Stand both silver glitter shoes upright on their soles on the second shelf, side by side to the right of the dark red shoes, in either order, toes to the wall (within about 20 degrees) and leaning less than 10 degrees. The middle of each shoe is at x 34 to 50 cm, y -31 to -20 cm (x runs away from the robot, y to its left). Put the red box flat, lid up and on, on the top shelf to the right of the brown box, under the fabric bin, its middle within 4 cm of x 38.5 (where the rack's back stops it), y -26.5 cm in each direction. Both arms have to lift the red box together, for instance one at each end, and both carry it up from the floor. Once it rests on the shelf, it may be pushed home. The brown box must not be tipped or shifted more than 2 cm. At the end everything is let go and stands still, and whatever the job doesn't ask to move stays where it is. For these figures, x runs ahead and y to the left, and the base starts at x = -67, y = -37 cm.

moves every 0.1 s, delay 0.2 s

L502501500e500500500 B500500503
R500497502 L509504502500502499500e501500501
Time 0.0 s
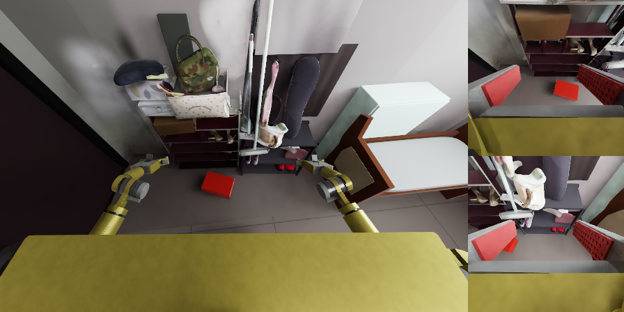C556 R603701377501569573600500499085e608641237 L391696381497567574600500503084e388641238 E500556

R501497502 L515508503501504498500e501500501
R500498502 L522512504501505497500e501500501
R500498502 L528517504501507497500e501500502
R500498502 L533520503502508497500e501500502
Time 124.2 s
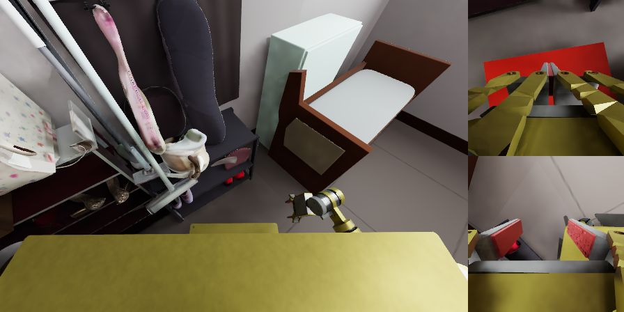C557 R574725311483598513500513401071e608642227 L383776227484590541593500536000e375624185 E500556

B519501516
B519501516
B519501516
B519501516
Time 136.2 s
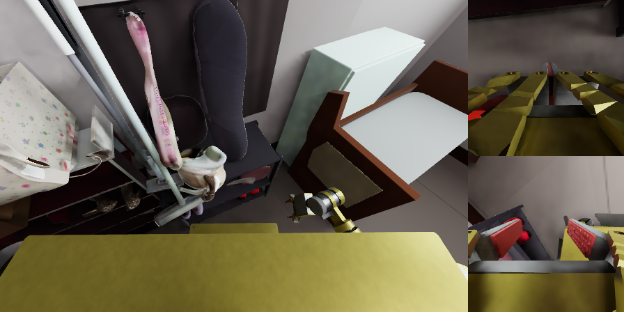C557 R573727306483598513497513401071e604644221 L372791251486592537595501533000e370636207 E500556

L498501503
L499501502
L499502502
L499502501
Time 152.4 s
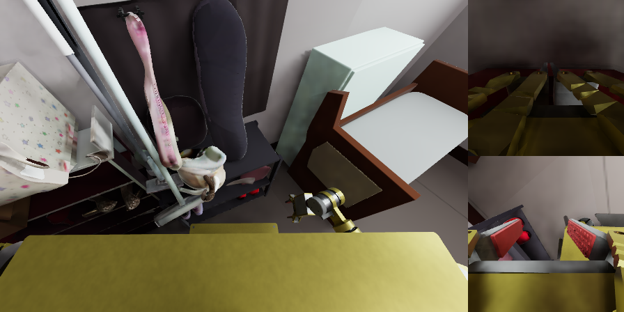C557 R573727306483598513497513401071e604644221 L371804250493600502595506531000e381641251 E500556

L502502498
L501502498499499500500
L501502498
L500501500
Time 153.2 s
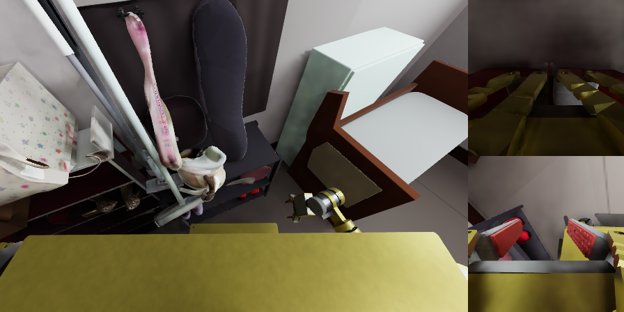C557 R573727306483598513497513401071e604644221 L371805249493600502594506532000e384642252 E500556

hold
hold
hold
Le496500499
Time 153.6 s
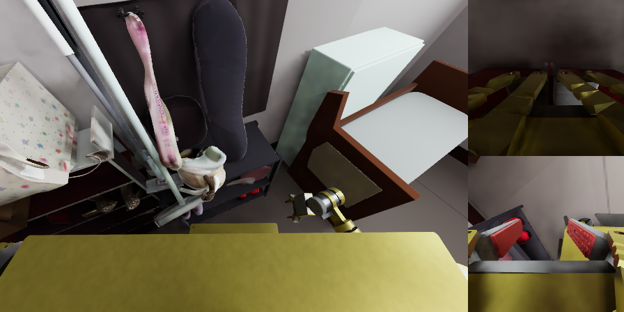C557 R573727306483598513497513401071e604644221 L372805249493600502594506532000e385642252 E500556

Le495500499
Le495500499
L500501501e498500499
L499501505502500500500e492500496
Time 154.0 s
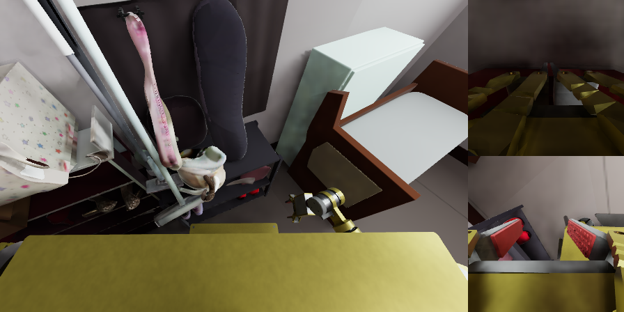C557 R573727306483598513497513401071e604644221 L372805249493600502594506532000e384642251 E500556

L497500510504500500500e484499491
L496498513505500500500e477498488
L494495516507498500500e471496486
L492492516507499500500e469494486
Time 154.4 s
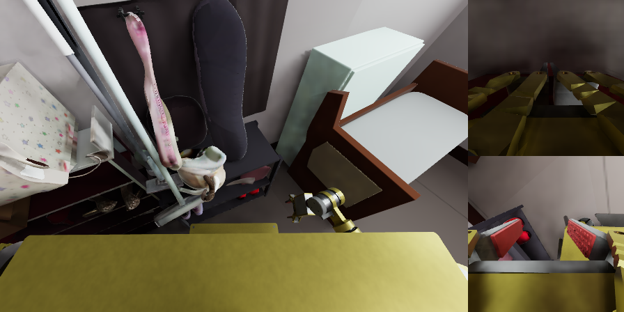C557 R573727306483598513497513401071e604644221 L371804255493599509594504533000e378641248 E500556

L493488513506501500500e467492485
L493484512505499501500e465489485
L494480508504500501500e466487485
L496478506503499500500e467486486
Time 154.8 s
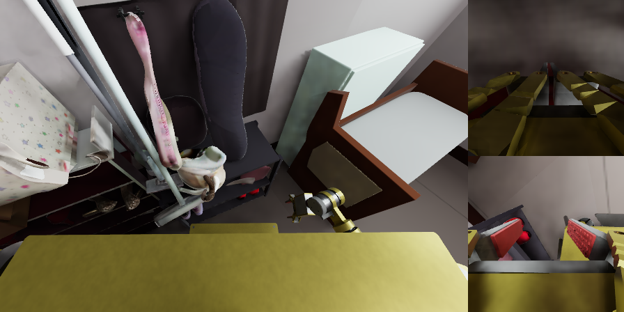C557 R573727306483598513497513401071e604644221 L368798262492598518594502533000e364637242 E500556

L497478502e470485488
L498478500501500500500e474486491
L500481497e479488493
L501486495e485491495
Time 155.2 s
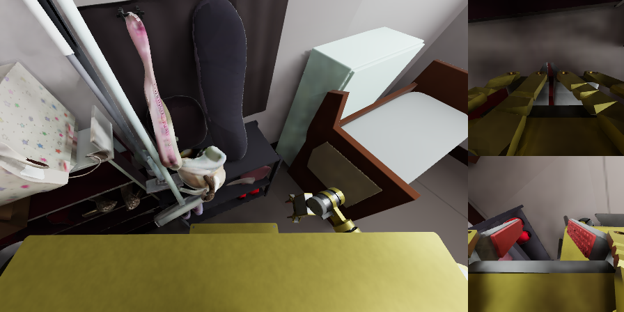C557 R573727306483598513497513401071e604644221 L367789265491597521594501533000e353632237 E500556

L502491496e491494497
L501497496e496498499
L501500497
L501501497
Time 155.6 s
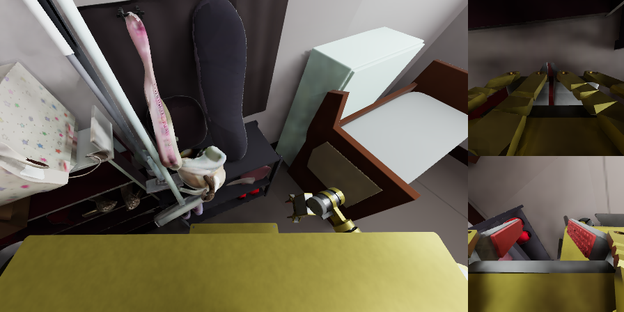C557 R573727306483598513497513401071e604644221 L367785264491597521594501533000e349629236 E500556

L501501497
L502500498
L502500498
hold
hold
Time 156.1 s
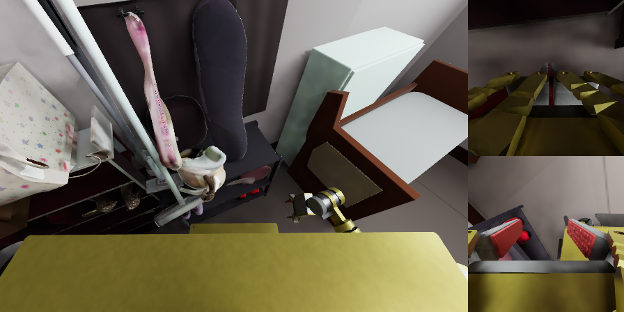C557 R573727306483598513497513401071e604644221 L367785263491597521594501533000e348629236 E500556

hold
L500494500500501500540
L500488500500502501540
L500487500501502501539
L500487500501502501520e491493488
L499487500501502501506e491493488
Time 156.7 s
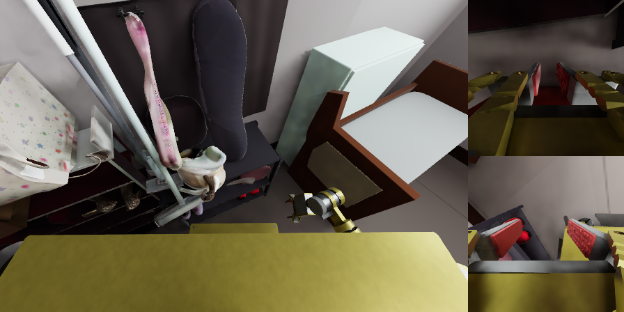C557 R573727306483598513497513401071e604644221 L367781264491597522595502531040e345627235 E500556

L499487499501501500500
L500487499501502501500
L499490500
L501490500500502500500
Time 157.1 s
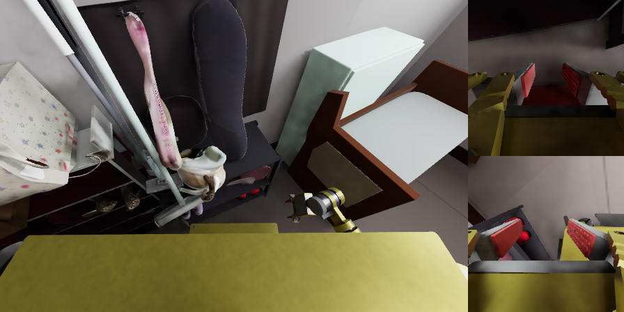C557 R573727306483598513497513401071e604644221 L367775264490597524596503529045e342624232 E500556

L500488501501502501500
L499487500501502502500e494494488
L501487499501502501500e494494487
L500487499501502501500
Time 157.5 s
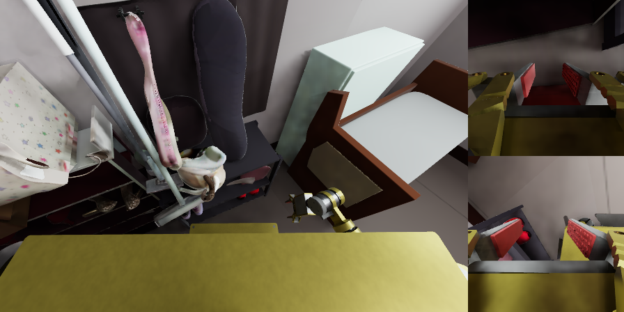C557 R573727306483598513497513401071e604644221 L367770264489596525597504525045e339621231 E500556

L500487500501502501500
L500487500501502501500
L500490500
L501490500502502502500
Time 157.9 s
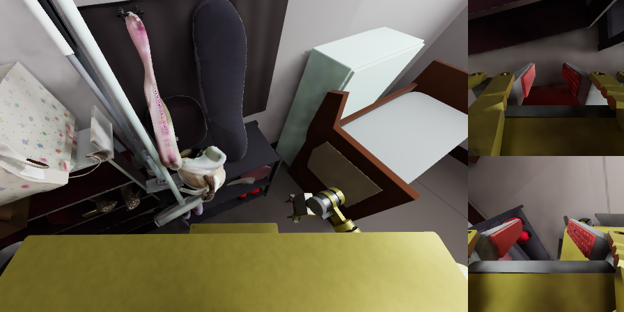C557 R573727306483598513497513401071e604644221 L367764265488595527597505523045e336618228 E500556

L501488500503504503500e499498488
L502487499502504503500
L501487499502503503500
L502487500502504503500
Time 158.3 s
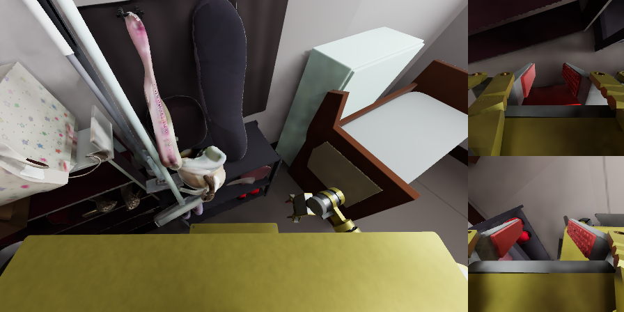C557 R573727306483598513497513401071e604644221 L367759264486594531598509518045e335617226 E500556

L501487500502504503500
L501492499502502502500
L502492499502503503500e502500489
L503488500503505504500
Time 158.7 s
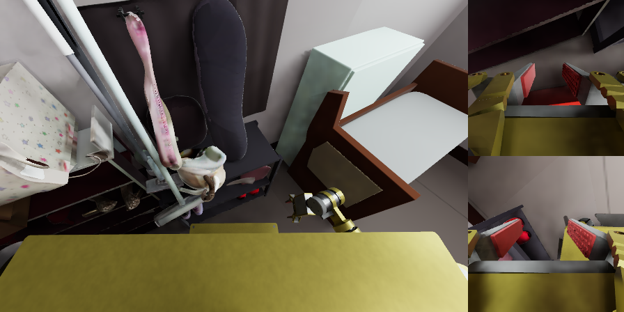C557 R573727306483598513497513401071e604644221 L367754265483592535598513514045e334615223 E500556

L503487499503504504500
L503487499503505505500
L503490500502504504500
L503491499502504504500
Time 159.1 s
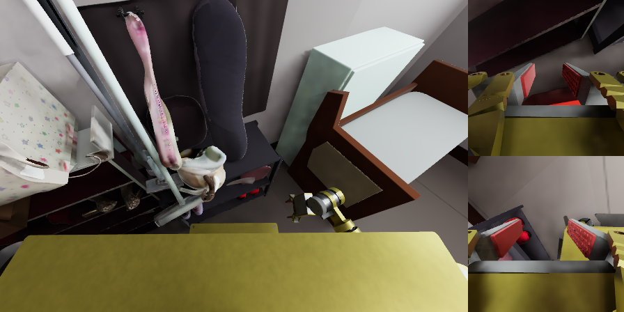C557 R573727306483598513497513401071e604644221 L368748266479589541598520507045e335615219 E500556

L503488501504505505500
L503488499504505505500e505501484
L503489499503505505500e505501484
L503488499503505505500
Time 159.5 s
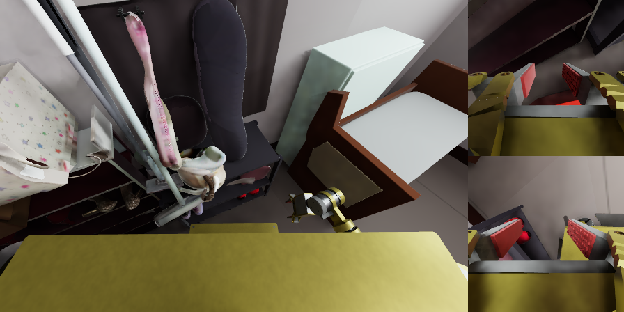C557 R573727306483598513497513401071e604644221 L369742265476585547596528500045e336616215 E500556

L504487500504505505500
L504487499504506505500
L504489499503505505500
L503489499503505505500e506500485
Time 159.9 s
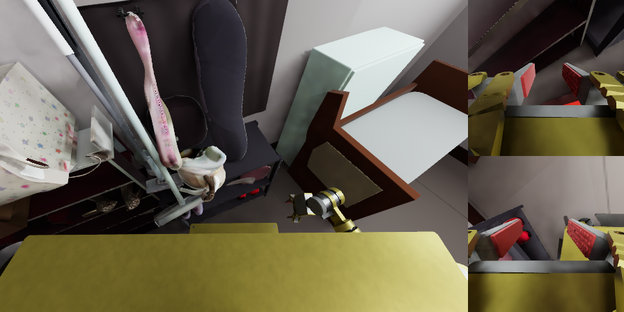C557 R573727306483598513497513401071e604644221 L370737266473580554594535495045e338616210 E500556

L503487500504506505500e506499483
L502487499504505506500
L503489499503505505500
L504489499503505505500
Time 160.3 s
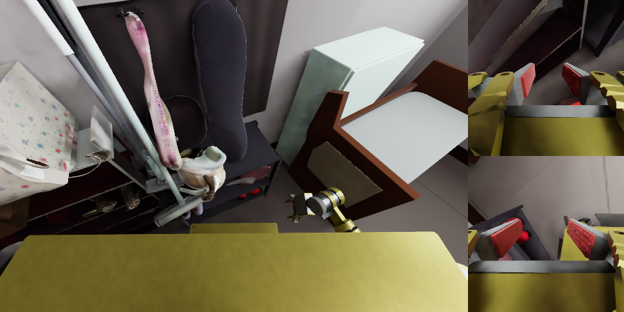C557 R573727306483598513497513401071e604644221 L372731266471574561589544489045e340616205 E500556

L503488500504505506500
L504488500504506505500e506498485
L503488499503505505500e505496484
L501494498501502503500
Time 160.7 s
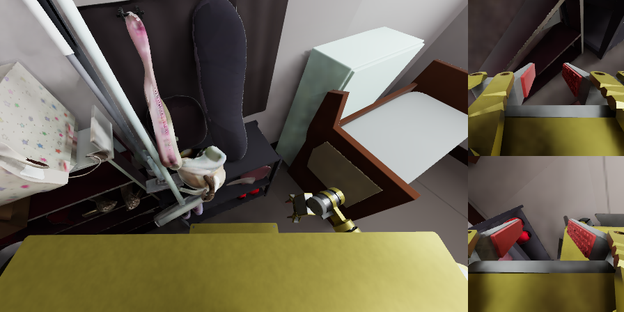C557 R573727306483598513497513401071e604644221 L373726267471568567584551485045e341616202 E500556

hold
hold
hold
B496500500
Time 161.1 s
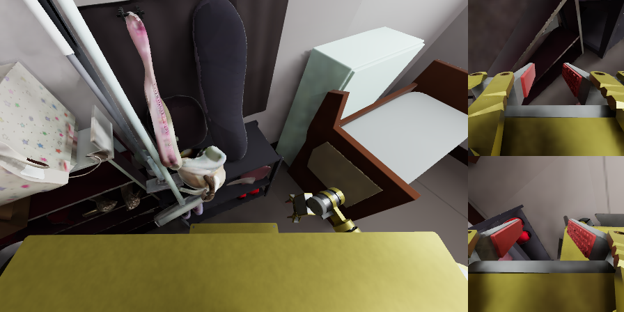C557 R573727306483598513497513401071e604644220 L374724266470567568583554483045e342615198 E500556

B491500500
B486501501
B482501501
B481502501
B481502501
B481502502
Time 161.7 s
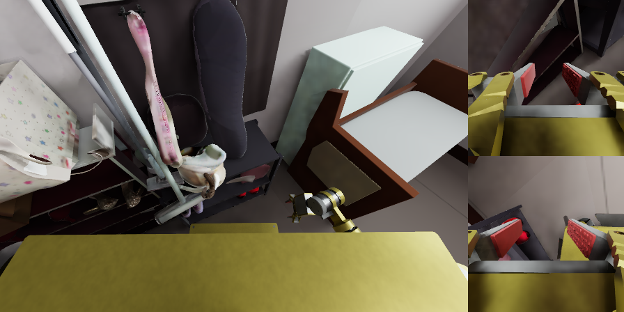C557 R571723304483598513498513401071e602639219 L371720262470567568583554484045e340611195 E500556

B481502501
B481502501
B481502502
B481501502
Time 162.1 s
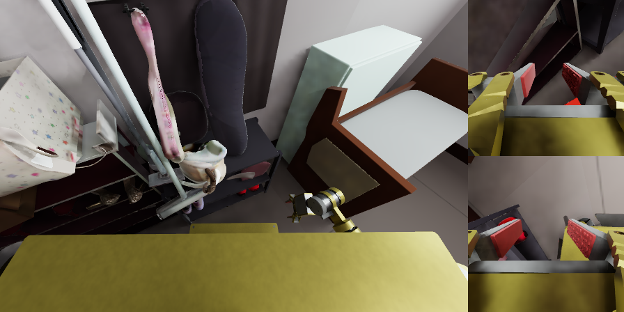C556 R575721308483598513498513401071e607638223 L375718266470567568583554484045e345610199 E500556

B481501501
B481501501
B480502501
B480502502
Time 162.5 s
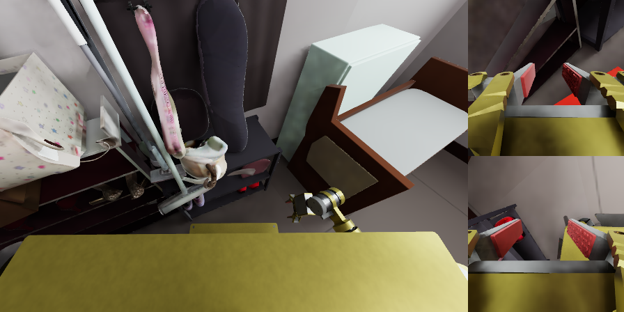C556 R575724306484598513497513401071e606641221 L375721267471567568583554483045e343613200 E500556

B480502502
B481502502
B481502501
B481502501
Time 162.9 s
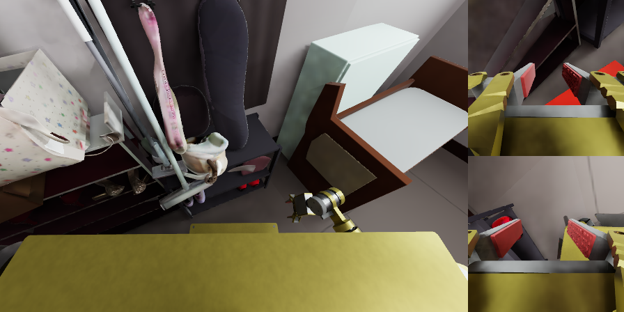C556 R577724310483598513498513401071e609641225 L378721269470567568583554484045e347612202 E500556

B481502502
B481502502
B481502502
B481502501
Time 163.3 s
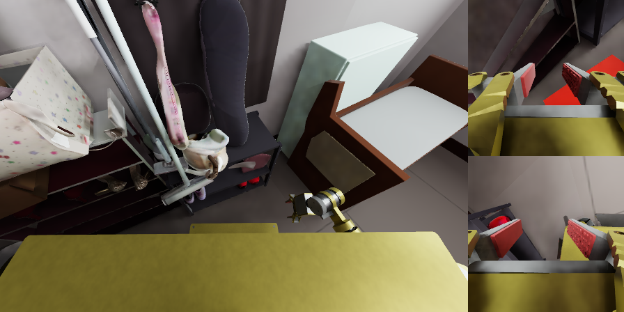C557 R576731305483598513498513401071e608648220 L377728262470567568583554484045e346619195 E500556

B481502501
B481501501
B481501502
B481501502
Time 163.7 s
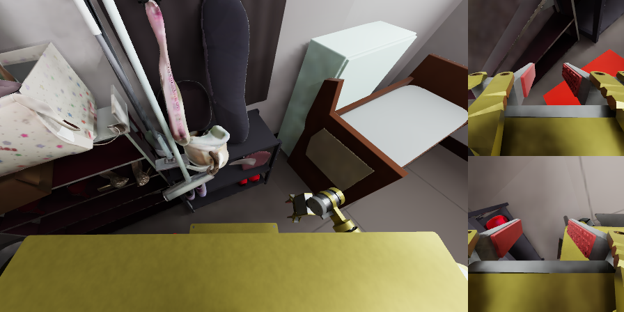C556 R575725306483598513497513401071e606642220 L375722264470567568583554484045e344613197 E500556

B481502502
B481502501
B481502501
B481502501
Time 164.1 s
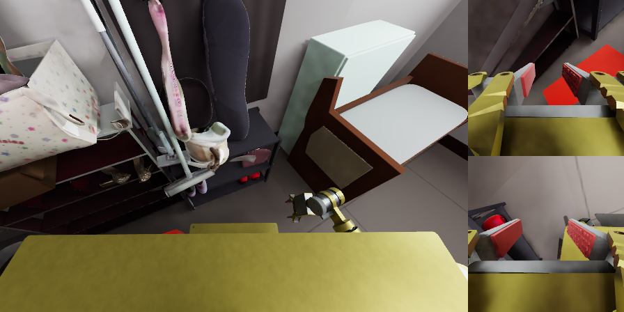C556 R575724308483598513497513401071e606641223 L375721267470567568583554484045e344613200 E500556

B481502502
B481502502
B481502502
B481502501
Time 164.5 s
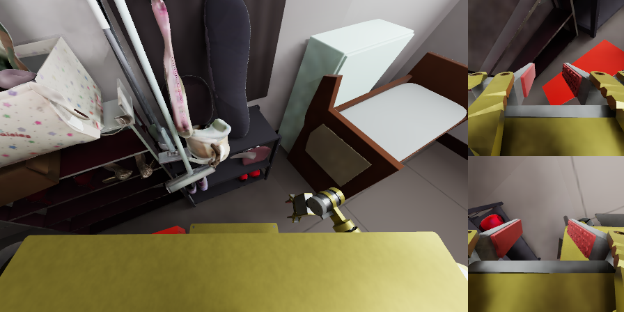C556 R573724309483598513499513401071e605641224 L374721265469567568583554485045e344613198 E500556

B481502501
B481502501
B481502502
B481502502
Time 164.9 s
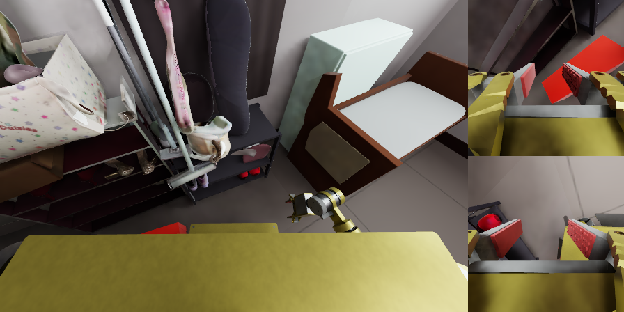C556 R574724310483598513498513401071e606640225 L375721267470567568583554484045e344612200 E500556

B481501502
B480501501
B480501501
B480502501
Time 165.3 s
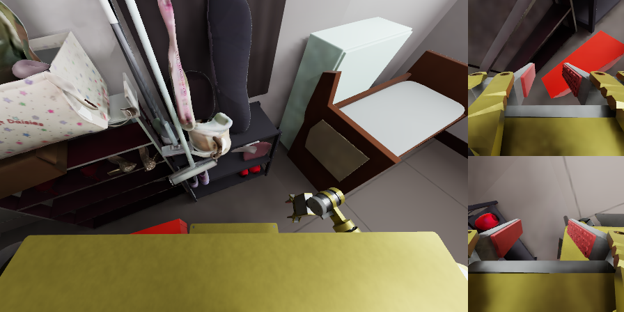C557 R572725305483598513498513401071e603642220 L372722264470567568583554484045e341613197 E500556

B481502501
B481502502
B481502502
B481502502
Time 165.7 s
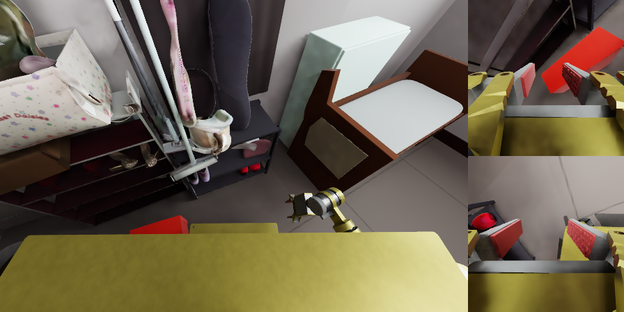C556 R575724307483598513498513401071e607641222 L376721265470567568583554484045e345612197 E500556

B481502501
B481502501
B481502501
B481502502
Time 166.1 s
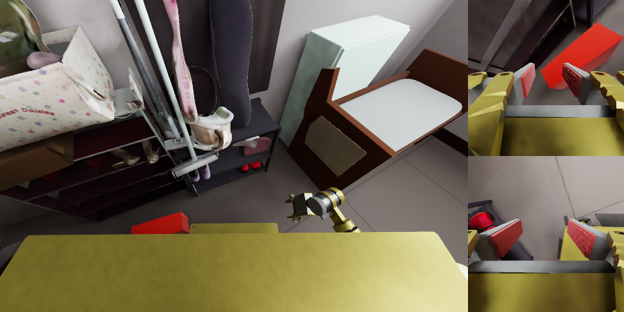C557 R576723310483598513499513401071e609640226 L378720266469567568583554485045e348611198 E500556

B481502502
B486501501
B491501501
hold
